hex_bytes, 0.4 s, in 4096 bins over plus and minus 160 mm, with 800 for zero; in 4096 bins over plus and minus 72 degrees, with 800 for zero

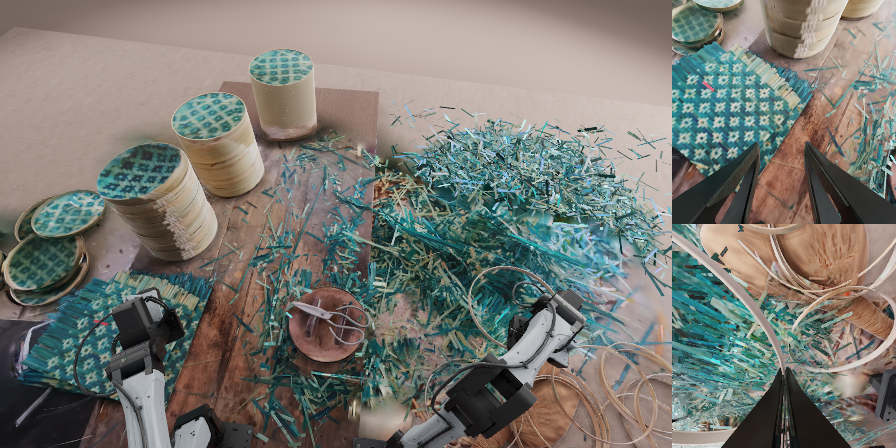R 452 923 248, 2 100 0, -35 0 -94, 3. L -424 855 295, -27 78 57, 90 -1 43, 47. Camera 1111, 0 82 57, 100 0 0

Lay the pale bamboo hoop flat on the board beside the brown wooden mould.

13F69D7FC80D7DC433FFF80080080080080080087A
